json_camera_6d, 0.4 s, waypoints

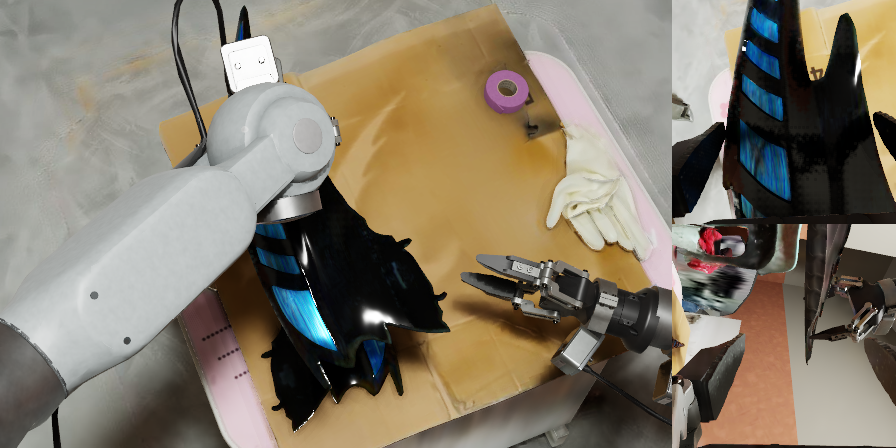R 144 46 1133, -95 -30 0, 9 -26 -96, 77. L -71 -79 1131, -7 -3 100, 98 -20 6, 91. Camera 1271, 0 -43 -90
{"right": {"position": [0.144, 0.046, 1.133], "rotation": [-0.285, 0.918, -0.277, 0.086, -0.264, -0.961], "gripper": 0.077}, "left": {"position": [-0.071, -0.079, 1.131], "rotation": [-0.200, -0.979, -0.048, 0.977, -0.203, 0.062], "gripper": 0.091}}

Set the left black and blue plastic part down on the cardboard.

{"right": {"position": [0.110, 0.062, 1.112], "rotation": [-0.272, 0.901, -0.338, 0.233, -0.279, -0.931], "gripper": 0.078}, "left": {"position": [-0.071, -0.079, 1.131], "rotation": [-0.200, -0.979, -0.048, 0.977, -0.203, 0.060], "gripper": 0.080}}
